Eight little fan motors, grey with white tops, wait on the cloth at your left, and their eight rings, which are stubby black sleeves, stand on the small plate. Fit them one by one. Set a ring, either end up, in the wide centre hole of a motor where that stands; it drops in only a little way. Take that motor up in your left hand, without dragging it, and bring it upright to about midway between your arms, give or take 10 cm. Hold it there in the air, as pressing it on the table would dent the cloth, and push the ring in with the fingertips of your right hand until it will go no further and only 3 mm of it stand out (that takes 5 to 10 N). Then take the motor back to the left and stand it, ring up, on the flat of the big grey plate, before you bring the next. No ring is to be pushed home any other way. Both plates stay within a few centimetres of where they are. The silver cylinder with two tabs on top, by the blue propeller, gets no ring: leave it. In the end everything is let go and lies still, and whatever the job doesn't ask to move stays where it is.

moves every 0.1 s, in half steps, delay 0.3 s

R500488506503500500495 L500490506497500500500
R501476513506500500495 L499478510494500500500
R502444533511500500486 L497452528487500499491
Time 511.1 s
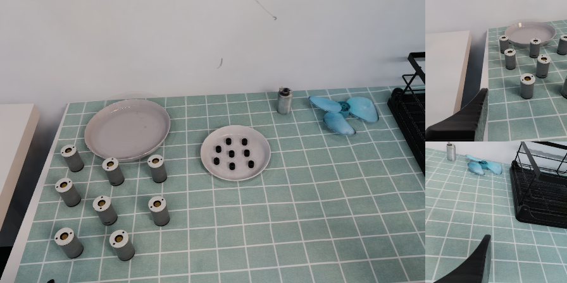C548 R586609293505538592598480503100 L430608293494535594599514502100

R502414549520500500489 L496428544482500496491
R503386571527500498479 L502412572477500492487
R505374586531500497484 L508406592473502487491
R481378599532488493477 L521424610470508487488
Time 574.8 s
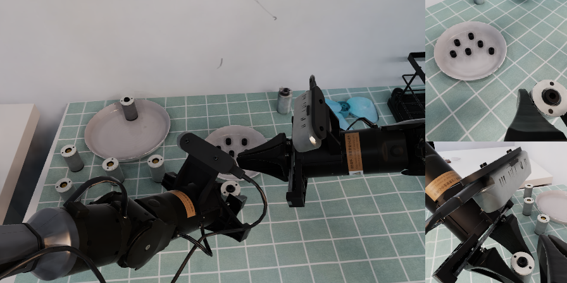C548 R503599331407531518519501598000 L501619330550563560576501436030

R510500504 L507476507506500494490
R510502504 L507474507506498494490
R510500504 L507474507506498494490
R510502504 L507476507506500494490
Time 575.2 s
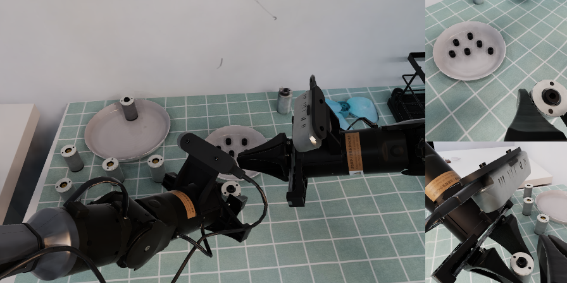C548 R503600331407531518520501598000 L501619330550563559576500435030

R510500504 L509476506504500493490
R510500504 L509474506504498493490
R510500504 L509474506506498494490
R510500504 L507476507506498494490
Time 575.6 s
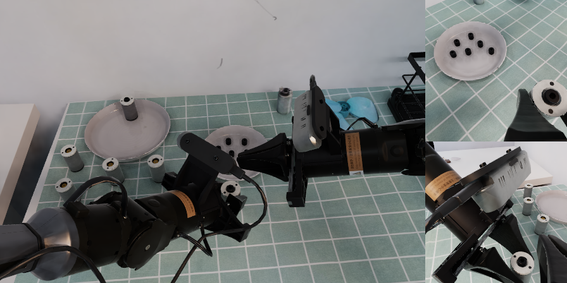C548 R503600331407531518520501598000 L501619330550563559576500435030

R510500504 L509476506504500493490
R509502506 L510474504504500493490
R506502506 L510476504504500493490
R503500503 L509476506506500494490
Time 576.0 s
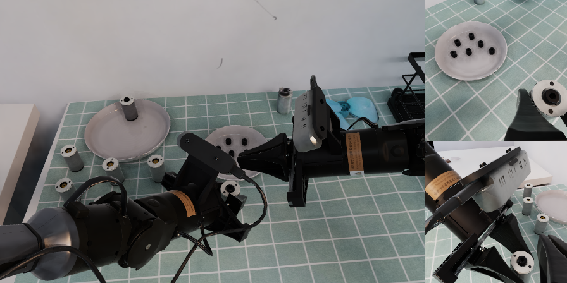C548 R503599331407531519520501598000 L501619330549563560577501436030

L509476506506500494490
L509474506506500494490
R511498497500504500500 L500474520506496494490
R523498494500506500500 L492474531504492496490
R549494487500514500500 L472472565504482496490
R569490484500520500500 L453472594503474497490
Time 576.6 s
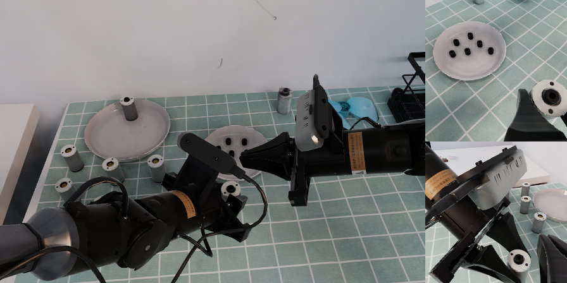C548 R504600331407532520521501598000 L501619330550563559576500436030

R593486477501528501500 L431474623501466496490
R607482474503534500500 L419474639500464497490
R604484474503534500500 L412472646500462497490
R596484477503532500500 L412472646500464497490
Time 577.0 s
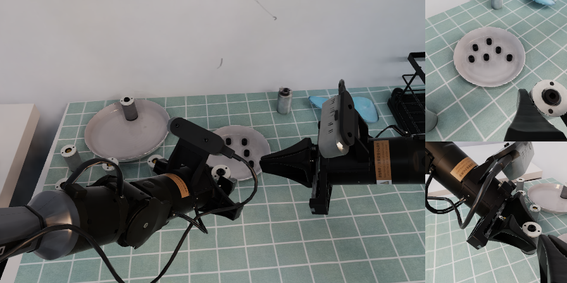C548 R515598328410533528531502595000 L494618342542563565583501444030

R571490485501524501500 L412472646500468497490
R549492490501518501500 L412474646500468497490
R525496494500510500500 L409478638500472497490
R511498497 L409484629500472497490
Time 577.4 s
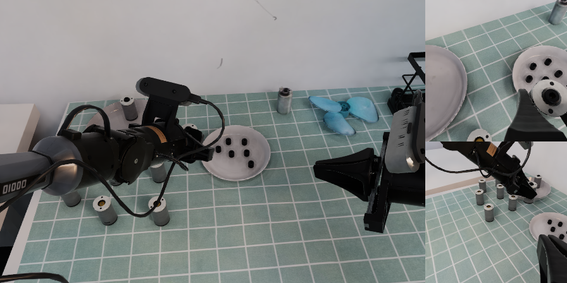C548 R531596323417532545547501588000 L480617366528564571593501463030

L414500609501476499490
L420514592500478497490
L437534567501484499490
L452546548503488497490
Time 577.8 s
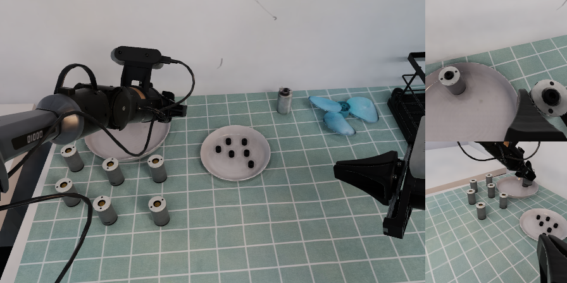C548 R534595323418532548551500586000 L466618386518565574597501476030

L473546533506492497490
L489536528508496497490
L496514524510498496490
L499500521511498497490
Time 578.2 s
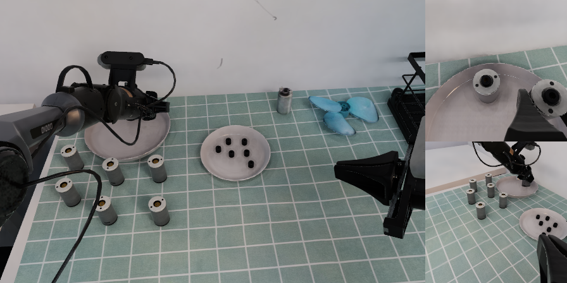C548 R534595323419532548551500586000 L455631395511568572599500485030

L500492517508498497490
L500496511506498497490
L501498507
L501500507
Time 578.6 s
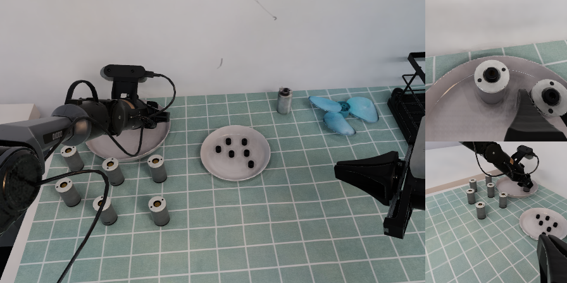C548 R534595323419532548551500586000 L455636397511566575599500485030

L503502506
L504502504
L503502503
hold
